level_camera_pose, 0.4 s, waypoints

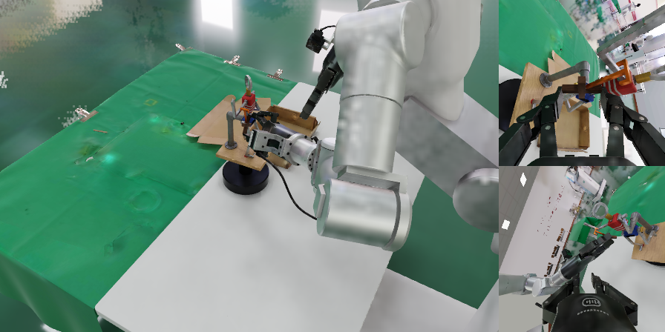R 150 688 945, -51 38 -77, -8 87 49, 31. L 6 761 976, -46 35 82, 24 -84 49, 49. Camera 1033, 0 68 73, 100 0 0
R537672486449538423492587549031 L501690494454535582524416549049

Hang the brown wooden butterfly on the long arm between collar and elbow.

R537672486449538423492587549030 L498690495454535582524416549036
